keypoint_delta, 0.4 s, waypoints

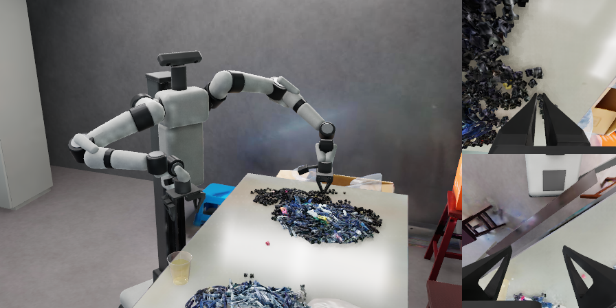R -159 725 1391, 2 100 5, 83 -4 55, 89. L 385 794 1724, 1 100 -1, 19 1 98, 10. Base. Camera 806, 0 34 94, 100 0 0

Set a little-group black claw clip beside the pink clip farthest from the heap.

R500500500496500497504499502 L496495499498500495501500505 B500500500
